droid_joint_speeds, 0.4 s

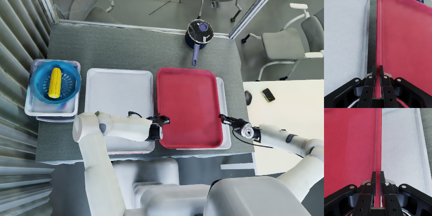R joints -94 -59 148 -99 -38 2 -9, 401 -336 141, 58 28 -77, -1 -94 -35, 9. L joints -77 16 -115 -103 76 40 39, 407 9 139, 57 -28 -77, -1 -94 34, 9. Camera 151 201 1140, 28 -20 -94, -5 -98 19

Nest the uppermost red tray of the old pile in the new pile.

[0.11, -0.10, 0.06, 0.48, 0.11, -0.47, 0.17, 1.00, 0.06, -0.46, 0.06, 0.40, 0.18, 0.03, 0.05, 1.00]
